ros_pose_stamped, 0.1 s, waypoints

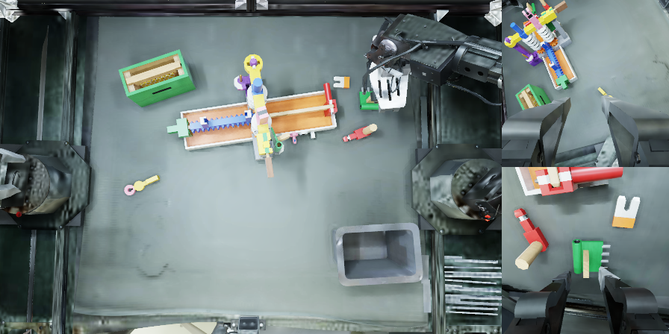R 211 -280 59, -10 -26 -96, 99 2 -11, 32. L 11 308 320, 0 -68 -73, -92 29 -27, 32. Camera -5 -7 717, 7 1 -100, 1 -100 0
right_pose: {position: {x: 0.2112, y: -0.2804, z: 0.0590}, orientation: {x: 0.687, y: 0.713, z: -0.130, w: 0.056}}
right_gripper: {position: 0.0318}
left_pose: {position: {x: 0.0112, y: 0.3085, z: 0.3202}, orientation: {x: 0.514, y: -0.776, z: 0.306, w: 0.202}}
left_gripper: {position: 0.0318}

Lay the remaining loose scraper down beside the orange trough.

right_pose: {position: {x: 0.2108, y: -0.2821, z: 0.0546}, orientation: {x: 0.685, y: 0.716, z: -0.127, w: 0.054}}
right_gripper: {position: 0.0323}
left_pose: {position: {x: 0.0111, y: 0.3086, z: 0.3203}, orientation: {x: 0.512, y: -0.776, z: 0.306, w: 0.203}}
left_gripper: {position: 0.0319}
